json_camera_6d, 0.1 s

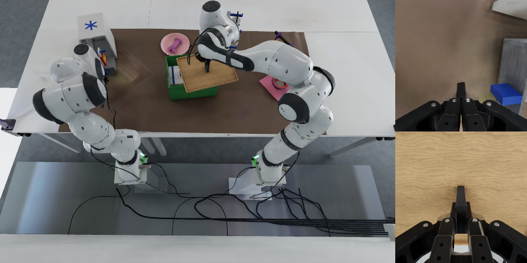R 51 -365 1132, -1 33 95, 96 -25 9, 13. L -565 -318 1329, -7 19 98, -27 -95 17, 1. Camera 1193, 1 -36 -93
{"right": {"position": [0.051, -0.365, 1.132], "rotation": [-0.270, -0.911, 0.312, 0.963, -0.254, 0.094], "gripper": 0.013}, "left": {"position": [-0.565, -0.318, 1.329], "rotation": [-0.961, 0.251, -0.113, -0.268, -0.949, 0.166], "gripper": 0.001}}

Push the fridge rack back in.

{"right": {"position": [0.002, -0.385, 1.140], "rotation": [-0.185, -0.922, 0.341, 0.983, -0.167, 0.080], "gripper": 0.000}, "left": {"position": [-0.562, -0.324, 1.325], "rotation": [-0.965, 0.242, -0.097, -0.255, -0.954, 0.157], "gripper": 0.000}}
